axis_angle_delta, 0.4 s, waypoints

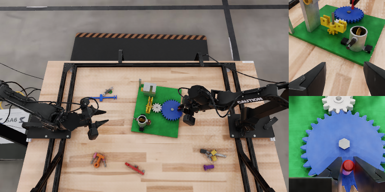R 79 -151 56, 15 64 -75, 97 -23 -1, 11. L 7 209 146, 31 -83 -46, -94 -34 0, 37. Camera -306 25 1042, 42 0 -91, 0 -100 -1

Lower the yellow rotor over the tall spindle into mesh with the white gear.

right position: 0.2 0.0 0.0; rotation: -0.13 -0.52 -0.84 0.4; gripper: 2.5
left position: -2.1 -0.3 -0.7; rotation: 0.54 -0.54 -0.65 15.7; gripper: 4.5
